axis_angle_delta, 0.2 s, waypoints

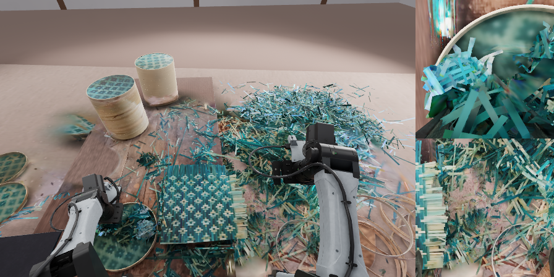R 277 -279 306, 44 1 -90, -1 -100 -2, 98. L 253 352 97, 24 17 -96, 3 -99 -17, 55. Camera -79 -11 847, 70 -1 -71, -3 -100 -1

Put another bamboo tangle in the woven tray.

right position: 0.0 0.0 0.0; gripper: 9.8
left position: -2.4 1.2 0.9; rotation: 0.71 -0.32 -0.62 4.2; gripper: 4.9
